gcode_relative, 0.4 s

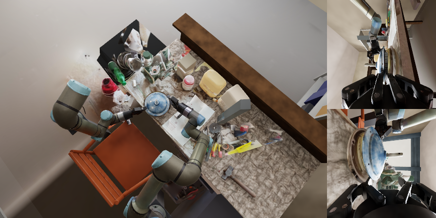R 649 62 98, -9 96 -26, -2 26 97, 88. L 473 140 56, 91 -42 5, 4 -3 -100, 7. Camera 319 -220 1381, 19 19 -96, 72 -70 0

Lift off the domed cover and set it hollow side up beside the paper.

T1 G91 G1 X-0.2 Y0.1 Z30.3
T2 G91 G1 X-0.7 Y0.4 Z30.9 A0.0 B0.0 C0.0 S0.2
